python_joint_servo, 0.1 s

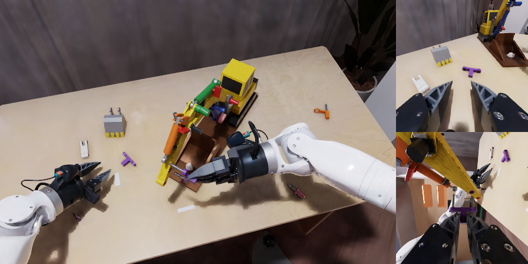R joints -57 -39 30 -92 123 50 25, 354 4 189, -1 100 -5, 3 -5 -100, 12. L joints 67 -36 -43 -70 -45 -3 -35, 506 240 35, 60 -64 -48, -73 -68 1, 37. Camera 84 62 819, 52 -12 -84, -23 -97 0
right.servo_j([-0.990, -0.686, 0.519, -1.600, 2.141, 0.874, 0.434])
right.gripper.move(0.012)
left.servo_j([1.168, -0.627, -0.759, -1.229, -0.787, -0.047, -0.607])
left.gripper.move(0.037)

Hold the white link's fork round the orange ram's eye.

right.gripper.move(0.000)
left.servo_j([1.276, -0.543, -0.807, -1.423, -0.872, 0.051, -0.380])
left.gripper.move(0.038)
